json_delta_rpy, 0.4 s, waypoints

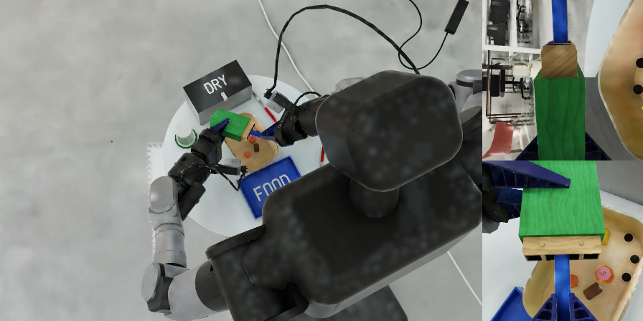R 320 -9 143, 37 61 -70, 59 -74 -33, 12. L 396 62 123, 44 -85 -30, -30 17 -94, 24. Camera -32 246 1377, 25 -13 -96, -47 -89 0

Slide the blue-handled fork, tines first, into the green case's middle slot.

{"right": {"position": {"x": 8.9, "y": 6.8, "z": -1.7}, "rotation": {"roll": 0.1, "pitch": -0.6, "yaw": -0.5}, "grip": 0.00}, "left": {"position": {"x": -0.2, "y": 0.3, "z": -1.0}, "rotation": {"roll": -0.2, "pitch": -0.1, "yaw": -0.1}, "grip": 0.00}}
